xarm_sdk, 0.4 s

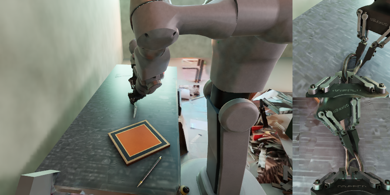R 408 -198 14, 5 57 -82, 100 -9 0, 10. L 429 -161 16, 31 -57 -77, -88 -48 0, 10. Camera 367 689 531, -2 -87 -50, -100 2 0
right.set_servo_cartesian([408.3, -198.0, 14.1, -179.7, -35.2, 84.5])
right.set_gripper_position(80)
left.set_servo_cartesian([428.8, -160.6, 16.2, 179.7, -40.1, -61.2])
left.set_gripper_position(87)

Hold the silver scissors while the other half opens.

right.set_servo_cartesian([401.8, -197.3, 15.6, -179.9, -35.2, 79.1])
right.set_gripper_position(0)
left.set_servo_cartesian([429.4, -160.4, 16.8, 180.0, -40.2, -60.3])
left.set_gripper_position(0)
